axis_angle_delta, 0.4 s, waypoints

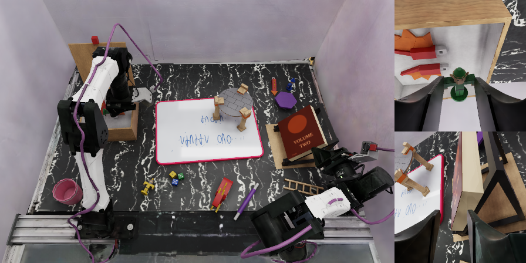R 219 -399 153, 98 11 -16, 1 -84 -54, 35. L 395 308 130, -8 5 -100, -100 -4 8, 40. Camera -168 12 930, 51 -1 -86, 0 -100 1

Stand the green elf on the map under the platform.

right position: 0.0 0.0 0.0; gripper: 3.6
left position: -0.5 -16.8 3.3; rotation: -0.70 -0.28 -0.65 24.6; gripper: 0.0
